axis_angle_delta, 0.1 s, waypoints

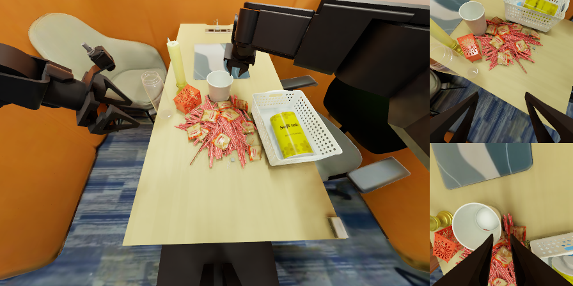R 724 -70 126, 27 3 -96, -16 -98 -8, 29. L 464 226 187, 29 -55 -79, -88 -47 1, 81. Base. Camera 221 24 443, 51 -2 -86, -2 -100 1

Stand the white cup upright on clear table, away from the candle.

right position: 0.1 0.1 0.0; rotation: -0.39 0.81 0.44 0.2; gripper: 3.0
left position: 0.0 -0.1 0.0; rotation: -0.55 0.60 -0.58 1.0; gripper: 8.2
base: 0.0 0.0 0.0
